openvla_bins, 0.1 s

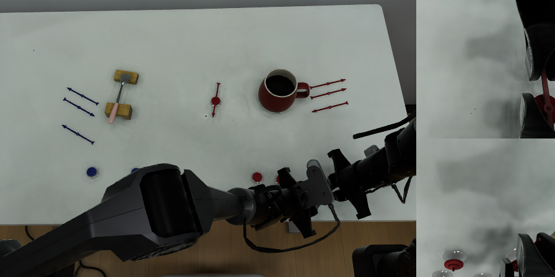R 263 121 821, -31 44 84, 31 89 -34, 8. L 226 132 818, 65 6 76, 31 89 -33, 22. Camera 855, -1 -35 -94

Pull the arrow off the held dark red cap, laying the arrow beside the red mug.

128 128 127 128 128 128 0 128 128 127 128 128 128 30
